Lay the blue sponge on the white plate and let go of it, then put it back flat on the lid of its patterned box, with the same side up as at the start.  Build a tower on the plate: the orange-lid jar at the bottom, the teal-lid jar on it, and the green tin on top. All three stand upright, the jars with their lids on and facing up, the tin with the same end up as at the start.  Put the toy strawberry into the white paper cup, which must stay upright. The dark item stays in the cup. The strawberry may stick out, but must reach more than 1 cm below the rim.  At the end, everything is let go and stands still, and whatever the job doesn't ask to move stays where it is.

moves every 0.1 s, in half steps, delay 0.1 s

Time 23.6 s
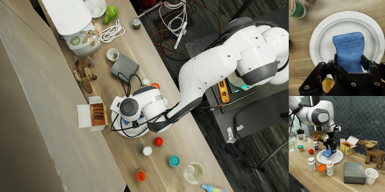C582 R485822271500600499531499405053e581698312

hold
hold
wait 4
R498514498
R494530494
R494540494
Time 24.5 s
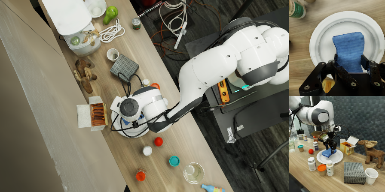C582 R485822271500600499530500405053e580698312

R492546494
R492544494
R490538497
R490526497
R490518497
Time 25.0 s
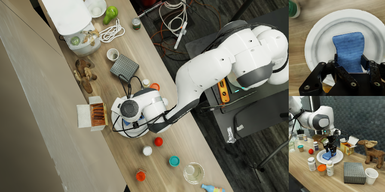C582 R485829271500600500531500405053e578701310

R490512497
R492510496
R492508496
R492508496
R492506498500500500530
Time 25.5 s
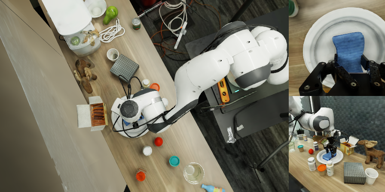C582 R485831270500600500531500405053e577702310

R492506498500500500530
R492506498500500500530
R494506498500500500523
R496504498500500500515
R498502498500500500507
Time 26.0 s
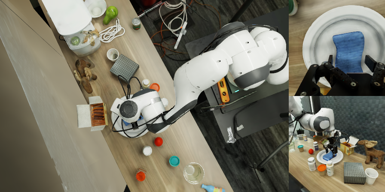C582 R484831270500600500530500405079e576702310

hold
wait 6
R502486502
R502472502
R502448502
R506426502
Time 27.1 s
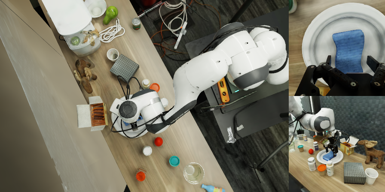C582 R483831270499600499530500405082e576702310

R510420503
R514424505
R516448505
R518470505
R518486505
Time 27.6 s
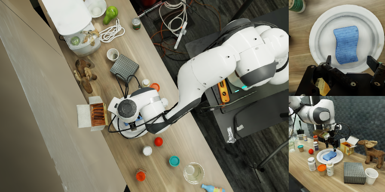C582 R481820270498600499530500405082e580699311

R518494505
R516494505
R516494505
R514494503
R510492501
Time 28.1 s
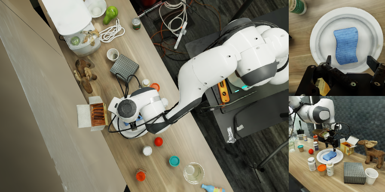C582 R482819270499600500531500405082e580698311

R508494502
R506496500
R506500500
R506502500
R504502500
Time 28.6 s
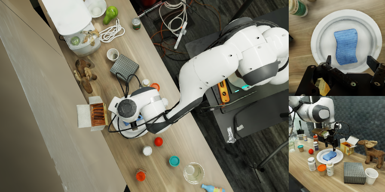C582 R483818270500600500531500405082e581698312

hold
hold
hold
hold
hold
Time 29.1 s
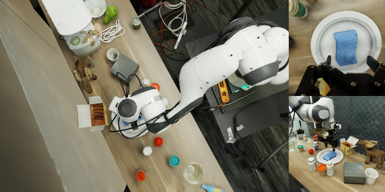C582 R484818270500600500530500405082e581698312

R500524500
R500548504500502500500
R500566504
R494578502
R490572501
R486558499
R484540499
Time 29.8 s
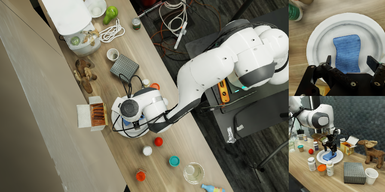C582 R486828271501600500530500405082e579700311

R484526499
R482518499
R482514499
R484512499
R484512499
R484512499
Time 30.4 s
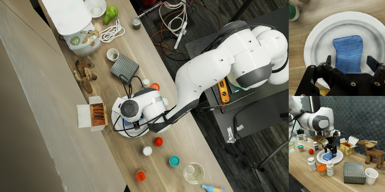C582 R486830271501600500530499405082e577701310

R486512499
R488510499
R490506497
R492500496
R494498498500502500491
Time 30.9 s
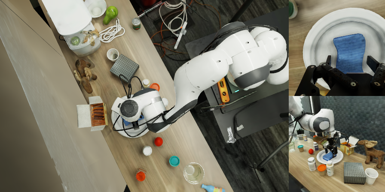C582 R485832271500600500529499404082e576702310

R498498500500500500491
R500498500500500500492
hold
hold
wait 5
R504500502500500500460
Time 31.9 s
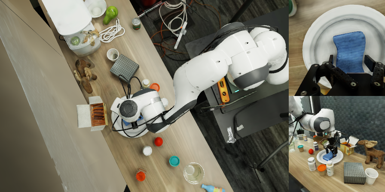C582 R484832271500600499529499404073e576702310

R502500502500500500460
R504500502500500500460
R504500502500500500460
R504500502500500500460
R504500502500500500460
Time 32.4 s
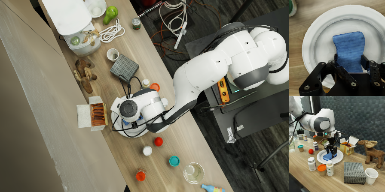C582 R484832271500600499529499404053e576702310

R504500502500500500460
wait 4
R502474502
R502450502
R499408516500494500490
R500370530502486498490
R495356562502480498490
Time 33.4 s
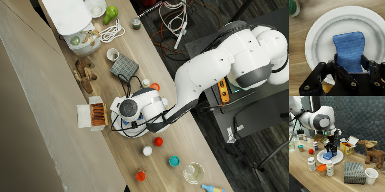C582 R483827271499600499529500404053e578700311

R489356591500474498490
R486390605500476498490
R486426607500478498490
R489452599498478498490
R496474568498482496490
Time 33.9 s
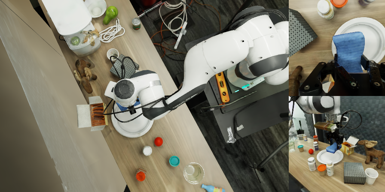C582 R480805287499600501539501408053e587692318

R498484566498482496490
R496486570498482496490
R493484583498482498490
R494484568496484498490
R494486572496484498490
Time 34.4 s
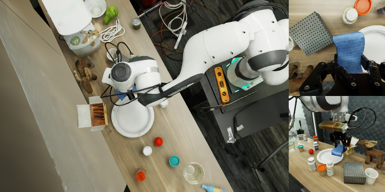C582 R478803302499600501547502412053e588691322

R494488574496482498490
R491492585498480498490
R494492568496484496490
R492500569496484496490
R491506561496484498490
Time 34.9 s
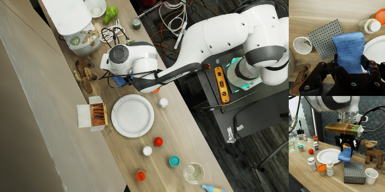C582 R476803317499600501553501415053e587691326

R487510559496484498490
R487514553496486498490
R484516543498486498490
R484520529498488500490
R481522517496490500490
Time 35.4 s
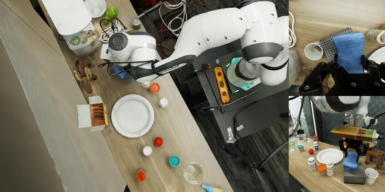C582 R476804328501600501558500418053e587692328

R481522511496492502490
R478520509496494502490
R478520509496494502490
R478520509496494502490
R478518509496494504490
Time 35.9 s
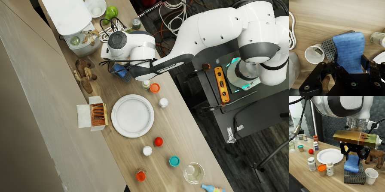C582 R477808330502600501559500419053e585693329

R478514507498494504490
R478508505498494504490
R480506503498494504490
R482502503498494502490
R482502503498494502490
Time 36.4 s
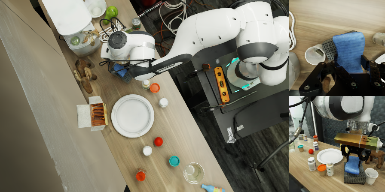C582 R476810331502600501559500420053e584693329

R482502503498494502490
R482502503
R484502501
R488500499
R492500496
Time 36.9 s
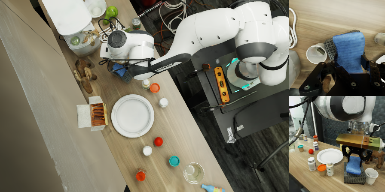C582 R475810332501600501561500421053e583694329

R496500496
hold
hold
hold
R504498500
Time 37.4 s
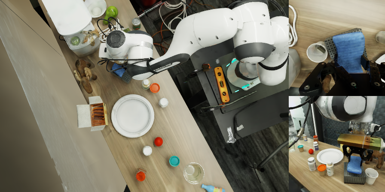C582 R473810331500600500562500421053e582694329

R504498500
R504498500
R504498500
R504498500
R504498500
R500504496
R497510490
R497518490
R495528490
R496530494
R494532496
R490526499
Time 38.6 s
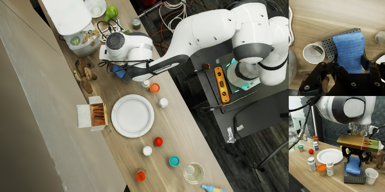C582 R474813330502600500562499422053e581695329

R490520499
R490516499
R492514498
R492512498
R492512498
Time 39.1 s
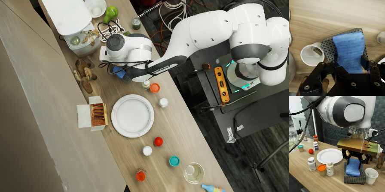C582 R474816330502600500562499422053e580696329

R492510498
R492510498
R492508498500502504530
R492508498500502504530
R494506498500502504530
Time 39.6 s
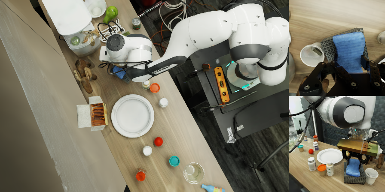C582 R474816330502600500562499422056e579697329

R494506498500502504523
R496506500500502502515
R500506500500502502507
R502504500
hold
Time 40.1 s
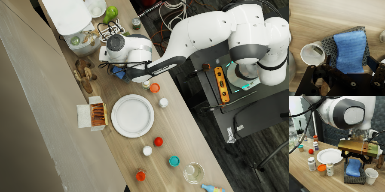C582 R472817330500600499562499421082e579697329

hold
hold
hold
R502498500
R502496500
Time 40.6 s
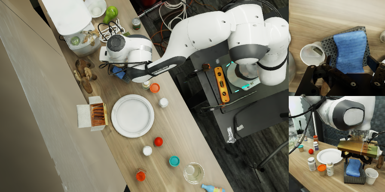C582 R473818330500600499561500421082e579697329

R504472498
R506450498
R529428484500514500500
R554416471500526498500
R580422458500538496500
R596432453502542494500
